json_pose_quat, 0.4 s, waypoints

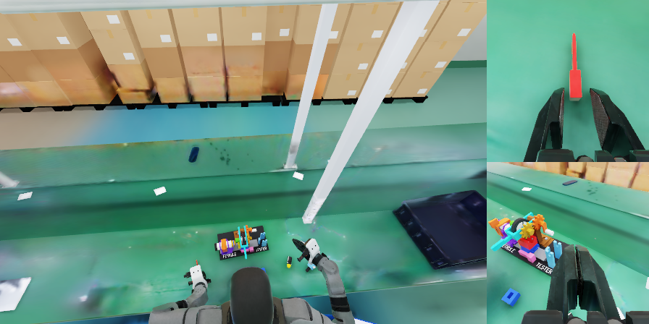R 258 -216 229, 79 56 -25, 58 -81 0, 0. L 214 239 15, 68 19 -71, 28 -96 1, 24. Camera -47 25 1129, 66 -4 -75, -7 -100 -1
{"right": {"position": [0.258, -0.216, 0.229], "rotation": [0.187, -0.753, -0.243, -0.582], "gripper": 0.000}, "left": {"position": [0.214, 0.239, 0.015], "rotation": [0.047, -0.915, -0.132, -0.379], "gripper": 0.024}}

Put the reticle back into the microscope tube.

{"right": {"position": [0.259, -0.216, 0.229], "rotation": [0.187, -0.752, -0.244, -0.583]}, "left": {"position": [0.220, 0.243, 0.011], "rotation": [0.050, -0.914, -0.134, -0.380], "gripper": 0.000}}
